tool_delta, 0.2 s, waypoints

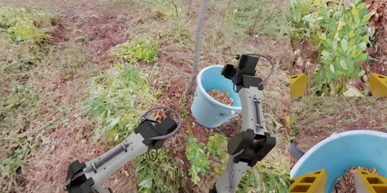R 457 478 656, 21 40 89, 92 23 -32, 32. L 16 638 361, -12 79 60, 96 -5 27, 74. Camera 876, 0 72 69, 100 0 0

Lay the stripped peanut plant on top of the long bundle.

done
